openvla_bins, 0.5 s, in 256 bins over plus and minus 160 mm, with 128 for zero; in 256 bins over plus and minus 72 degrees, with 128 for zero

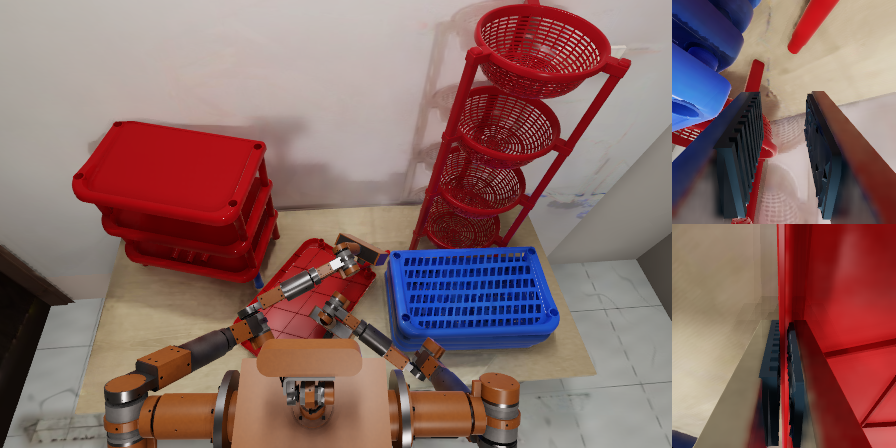R 4 386 1449, 13 37 92, -82 -49 31, 3. L 134 91 1422, 43 6 90, -81 -41 41, 20. Camera 1444, 2 -56 -83

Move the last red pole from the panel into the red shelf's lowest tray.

128 128 128 128 128 128 0 108 148 163 99 169 80 169
